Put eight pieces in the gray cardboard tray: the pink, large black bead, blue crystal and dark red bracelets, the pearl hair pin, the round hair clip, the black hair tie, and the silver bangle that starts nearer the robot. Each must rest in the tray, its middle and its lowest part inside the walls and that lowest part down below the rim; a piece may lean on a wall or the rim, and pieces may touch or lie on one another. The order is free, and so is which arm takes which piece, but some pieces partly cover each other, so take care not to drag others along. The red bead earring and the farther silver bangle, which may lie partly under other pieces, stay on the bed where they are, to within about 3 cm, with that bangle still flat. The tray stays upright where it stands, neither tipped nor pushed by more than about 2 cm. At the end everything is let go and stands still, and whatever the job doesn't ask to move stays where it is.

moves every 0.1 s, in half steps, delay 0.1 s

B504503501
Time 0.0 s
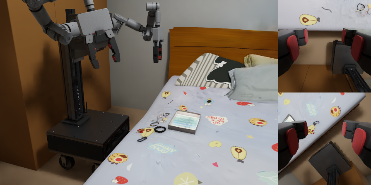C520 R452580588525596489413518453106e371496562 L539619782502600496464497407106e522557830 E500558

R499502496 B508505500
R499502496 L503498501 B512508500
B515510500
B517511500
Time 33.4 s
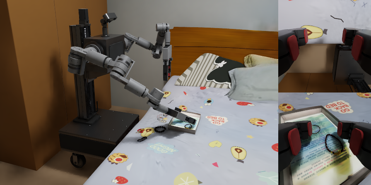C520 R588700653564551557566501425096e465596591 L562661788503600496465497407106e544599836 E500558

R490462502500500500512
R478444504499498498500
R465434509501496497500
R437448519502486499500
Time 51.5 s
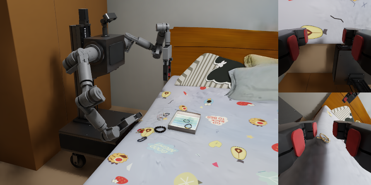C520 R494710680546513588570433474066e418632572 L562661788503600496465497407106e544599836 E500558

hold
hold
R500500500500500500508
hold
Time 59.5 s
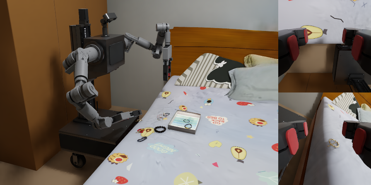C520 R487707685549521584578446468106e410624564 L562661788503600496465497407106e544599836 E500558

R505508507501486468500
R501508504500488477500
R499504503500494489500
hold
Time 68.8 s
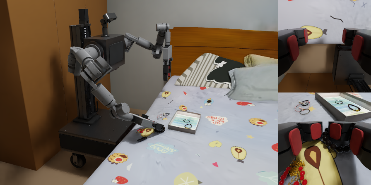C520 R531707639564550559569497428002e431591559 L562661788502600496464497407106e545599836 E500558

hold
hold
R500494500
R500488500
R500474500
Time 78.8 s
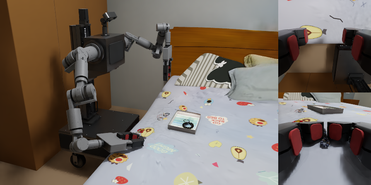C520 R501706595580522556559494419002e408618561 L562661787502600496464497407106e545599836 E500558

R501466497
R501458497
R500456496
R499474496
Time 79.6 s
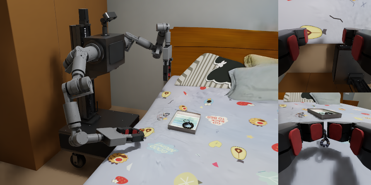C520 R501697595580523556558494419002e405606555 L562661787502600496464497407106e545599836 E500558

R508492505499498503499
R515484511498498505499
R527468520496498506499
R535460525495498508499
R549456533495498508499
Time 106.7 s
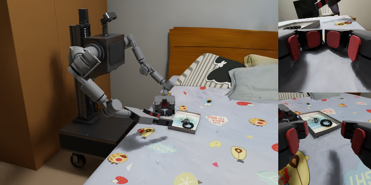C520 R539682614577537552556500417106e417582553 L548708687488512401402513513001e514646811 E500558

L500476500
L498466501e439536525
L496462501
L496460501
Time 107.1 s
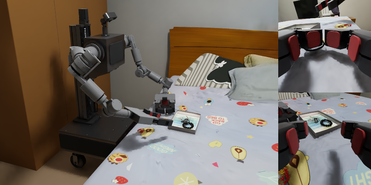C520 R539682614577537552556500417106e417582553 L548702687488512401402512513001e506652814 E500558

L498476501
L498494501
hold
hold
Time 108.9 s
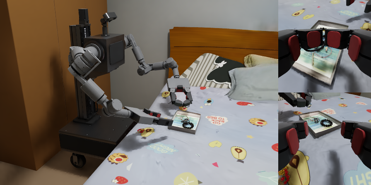C520 R539682614577537552556500417106e418582553 L586686673505548413400505497001e519642806 E500558

L543568482507496502500
L520566491
L504556494
L503540497
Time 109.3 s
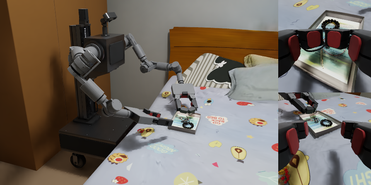C520 R539682614577537552556500417106e417582553 L590703671505553415400504496001e525636800 E500558

L503518497e511490500
L503502497e508492504
hold
hold
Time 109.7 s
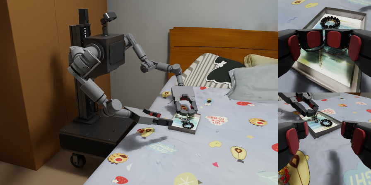C520 R539682614577537552556500417106e417582553 L590703669505551414400504496001e525635799 E500558

hold
hold
L500500500500500500540
L500498500500500500540
L500494500500500500540
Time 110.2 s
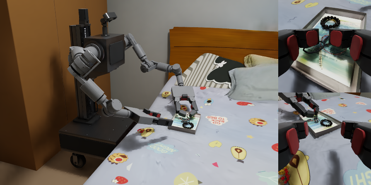C520 R539682614577537552556500417106e417582553 L590703669505551414400504496047e525635799 E500558

L500492500500500500540
L500486500500500500540
L498482501500500500534
L498472507500500500538
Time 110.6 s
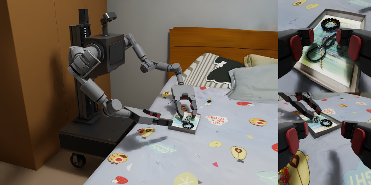C520 R539682614577537552556500417106e417582553 L591700669506551414400504496098e525635800 E500558

L498464513500500500512
L495448532
L489438546497498499500
L484452578493492498500
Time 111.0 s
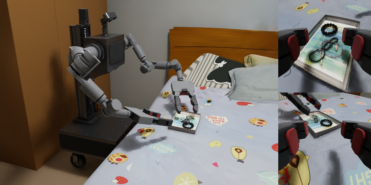C520 R539682614577537552556500417106e417582553 L589689674506550414400504496106e522640808 E500558

L477470604491488499500e441560605
L474488620491486499500e425556613
L471492624489486500500
L472496621489488500500
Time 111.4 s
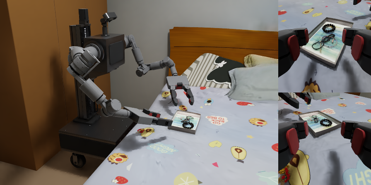C520 R538682613577537552556500417106e416582553 L585683697515543411401505486106e509650826 E500558

L473498617491488499500
L474500603494490500500
L477502592496494500500
L483500570496496500500
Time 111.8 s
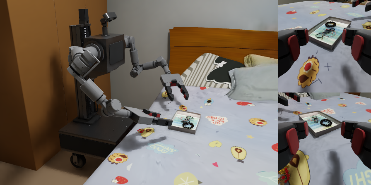C520 R539682613577537552556500417106e417582553 L580683719521539410402504479106e494654841 E500558

L487500552
L492500524
L496502506
hold
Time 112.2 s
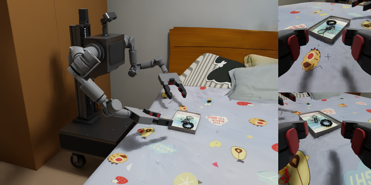C520 R539682614577537552556500417106e417582554 L579683726523538410403504477106e488653847 E500558

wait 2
B497504500
B494508500
B491512500
B488515500
B487516500
B486516500
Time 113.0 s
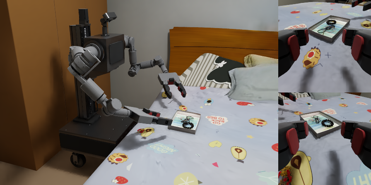C520 R538682617577537552556500417106e416582556 L578683730523538410403504477106e488653850 E500558

B486516500
B486515500
B486516500
B486516500
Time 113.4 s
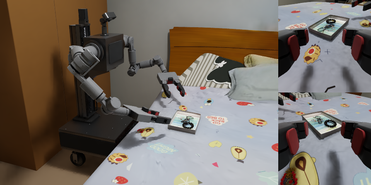C520 R536682622577537552556500417106e415582561 L576683734523538410403504477106e486653855 E500558

B486516500
B486516500
B486516500
B486516500
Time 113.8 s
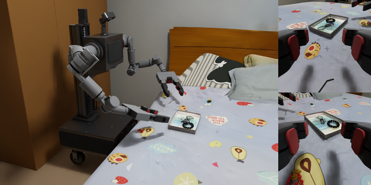C520 R535682627577537552556500417106e413582566 L574683739523538410403504477106e484653859 E500558

B486516500
B486516500
B487516500
B487516500
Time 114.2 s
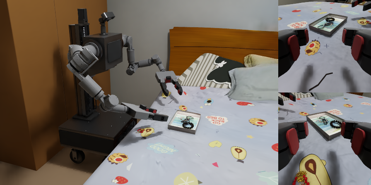C520 R533682631577537552556500417106e411582571 L573683744523538410403504477106e483653864 E500558

B487515500
B486515500
B486515500
B486516500
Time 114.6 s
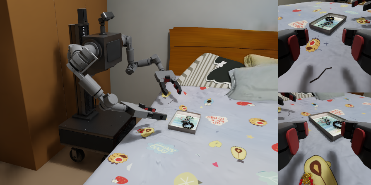C520 R531682636577537552556500417106e410582575 L571683748523538410403504477106e481653869 E500558

B486516500
B486516500
B486516500
B486516500
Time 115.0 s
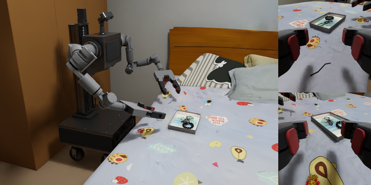C520 R530682640577537552556500417106e408582580 L569683753523538410403504477106e479653873 E500558

B486516500
B486516500
B487516500
B487516500
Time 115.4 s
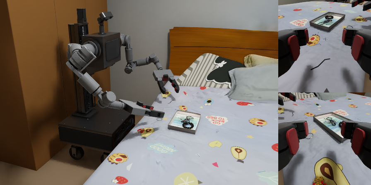C520 R528682645577537552556500417106e406582584 L568683758523538410403504477106e478653878 E500558

B487516500
B486516500
B486516500
B486516500
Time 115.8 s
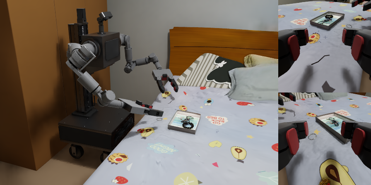C520 R526682650577537552556500417106e405582589 L566683762523538410403504477106e476653883 E500558

B486516500
B486516500
B486516500
B486516500
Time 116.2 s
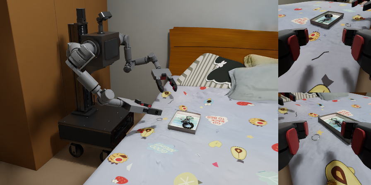C520 R525682655577537552556500417106e403582594 L565683767523538410403504477106e474653887 E500558

B486516500
B486516500
B486515500
B487515500
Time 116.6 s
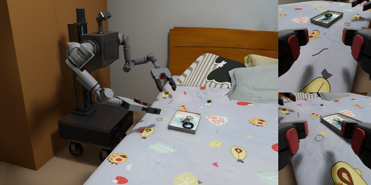C520 R523682659577537552556500417106e401582599 L563683772523538410403504477106e473653892 E500558

B487515500
B487516500
B486516500
B486516500
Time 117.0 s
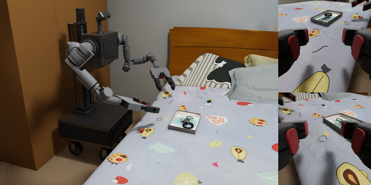C520 R522682664577537552556500417106e400582603 L561683776523538410403504477106e471653896 E500558

B486516500
B486516500
B486516500
B486516500
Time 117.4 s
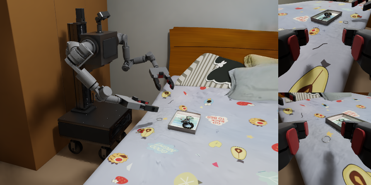C520 R520682668577537552556500417106e398582608 L560683781523538410403504477106e469653901 E500558

B486516500
B486516500
B486516500
B487516500
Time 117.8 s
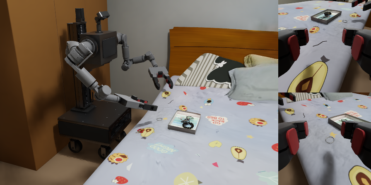C520 R518682673577537552556500417106e397582612 L558683786523538410403504477106e468653906 E500558

B487516500
B487516500
B486516500
B486516500
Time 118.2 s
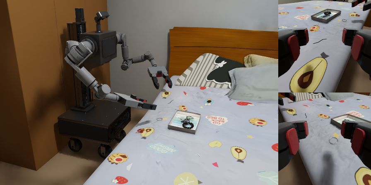C520 R517682678577537552556500417106e395582617 L556683790523538410403504477106e466653911 E500558

B486516500
B486516500
B486516500
B489512500
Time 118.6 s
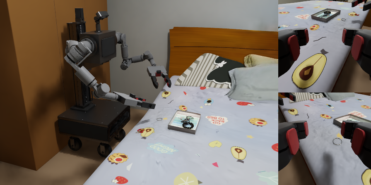C520 R515682683577537552556500417106e393582621 L555683795523538410403504477106e465653915 E500558

B492508500
B495504500
hold
hold
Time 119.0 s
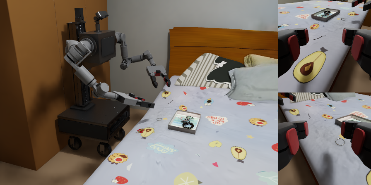C520 R514682685577537552556500417106e391582624 L554683797523538410403504477106e464653917 E500558

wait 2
R487500498501506502500
R473504497501512502500
R455506493499520504500
R441510490498526507500
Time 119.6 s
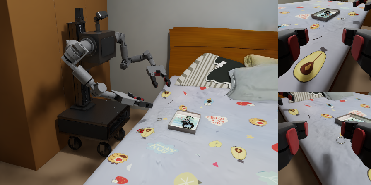C520 R509682685580539546550501413106e383583623 L554683798523538410403504477106e463653918 E500558

R425510487498534507500
R415514484499540509500
R401524479500544511500
R389530476498550513500
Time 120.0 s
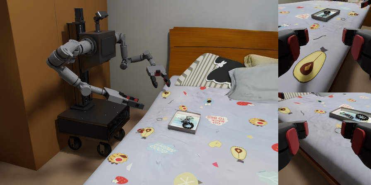C520 R494683684587542526529501404106e364589623 L554683797523538410403504477106e464653917 E500558

R376554464497560516500
R364580448497568520500
R372612447498560522500e551662534
R400612460501550515500e540668558
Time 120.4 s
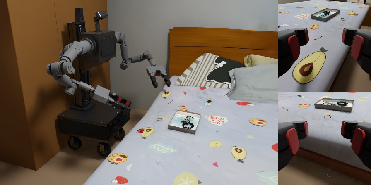C520 R471695678586549492489502401106e364606628 L554683797522538410403504478106e464653917 E500558

R436606477502536506500
R455608483501530502500
R471606485499522498500
R480606492499514496500
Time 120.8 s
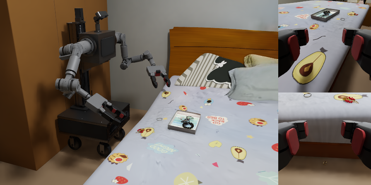C520 R461717673581551473467502406106e367631640 L554683797522538410403504478106e464653917 E500558

R489598498499506496500
R494592502498502494500
R499580503498500494500
R500570504498500494500
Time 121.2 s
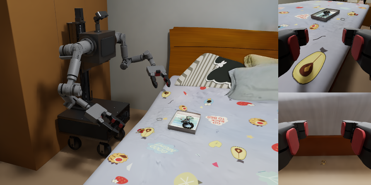C520 R459737671582548469464501407106e367642650 L554683797522538410403504478106e464653917 E500558

R501550504
R500536504
R501516502
R501506502
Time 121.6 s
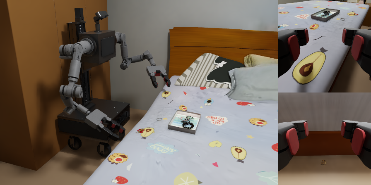C520 R459744671583546468464501407106e367647656 L554683797522538410403504478106e464653917 E500558

hold
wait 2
R500504500e499508503 Le498506501
R500512500e499514503 Le498512501
R501516502e499518503 Le501516504
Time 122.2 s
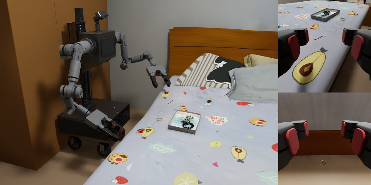C520 R460745671583546468464501407106e367648657 L554683796522537410403504478106e464654917 E500558

R500516500e501520502 Le501518504
R498514501e500520500 Le501518504
R498518501e499520503 Le501518504
R500516500e498520501 L500494500e502516506
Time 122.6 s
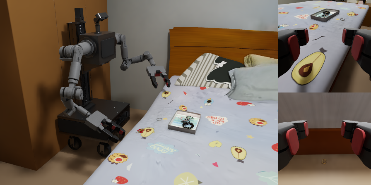C520 R460748671583546468464501407106e367651657 L553683796522537410403504478106e465657917 E500558

R500518500e500520500 L500496500e502516506
R501514502e500520500 L500496500e502516506
R499518498e500520500 Le502516506
R500516500e500520500 L500494500e504516505
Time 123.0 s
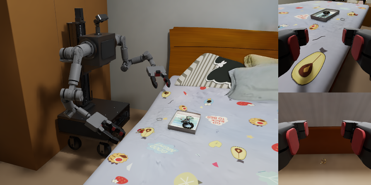C520 R460751672583546468464501407106e367654657 L553683796522537410403504478106e466659918 E500558

R500516500e500520500 L500496500e504516505
R500514500e500518500 L500494500e505516507
R500518500e501520502 L502494499e504516505
R500516500e498520501 L500494500e504516505
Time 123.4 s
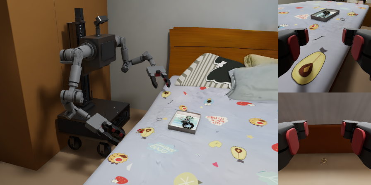C520 R460754672583546469464501407106e367657657 L554683796522537410403504478106e466662918 E500558

R500516500e498520501 L500496500e502516506
R500516500e500520500 L500494500e505516507
R500518500e501520502 Le504516505
R500516500e500520500 L500494500e504516505
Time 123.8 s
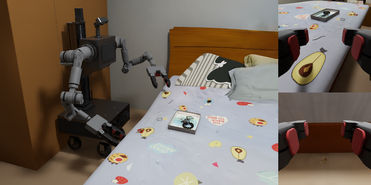C520 R460757671583546468464501407106e367660657 L553683796522537410403504478106e468664919 E500558

R498516501e500520500 Le504516505
R498514501e500520500 L500494500e505516507
R500518500e498520501 Le504516505
R500516500e498520501 L500494500e505514507
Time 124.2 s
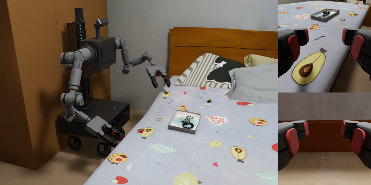C520 R460760672583546468464501407106e367663657 L553683796522537410403504478106e469667919 E500558

R500516500e501520502 Le504516505
R501516502e500520500 L498494501e504516505
R500518500e500520500 Le504516505
R498516501e500520500 L500494500e507514506
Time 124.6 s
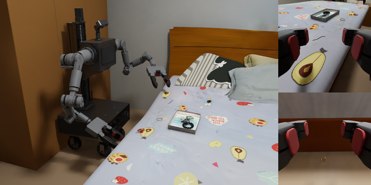C520 R460763671583546468464501407106e367665657 L553683796522537410403504478106e470669919 E500558

R500516500e500520500 Le507514506
R500514500e500520500 L500494500e507514506
R500516500e498520501 Le506516504
R500516500e498520501 L500496500e506514504
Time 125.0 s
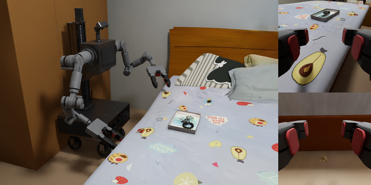C520 R460766672583546468464501407106e367669657 L553683796522537410403504478106e471671920 E500558

R500518500e501520502 Le507514506
R500516500e500520500 L498494501e507514506
R500516500e500520500 L500496500e506514504
R500514500e500520500 L499494498e508514505
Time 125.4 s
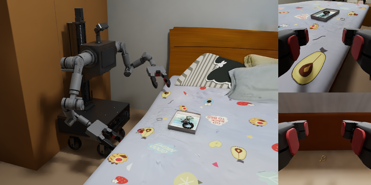C520 R460769671583546468464501407106e367671657 L553683796522537410403504478106e472674920 E500558

R500518500e498520501 L500496500e507516502
R500516500e498520501 L500494500e509518497
R500518500e500520500 Le508522486
R498516501e500520500 L500494500e509526478
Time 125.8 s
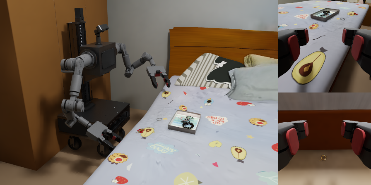C520 R460772671583546468464501407106e367674657 L554684797522538410403504478106e474676919 E500558

R500516500e500520500 L500496500e509530467
R500514500e500520500 L500494500e511532455
R500516500e499522498 L500494500e515536443
R500516500e499524496 L500496500e517540430
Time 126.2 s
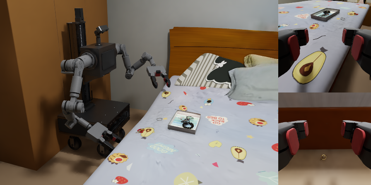C520 R460775671583546468464501407106e367677657 L554683797522538410403504478106e475681911 E500558

R498516501e498528494 Le521542413
R498518501e500528494 Le523540395
R500516500e500528494 L495498498e526532381
R500516500e500526494 L493500498e527522373
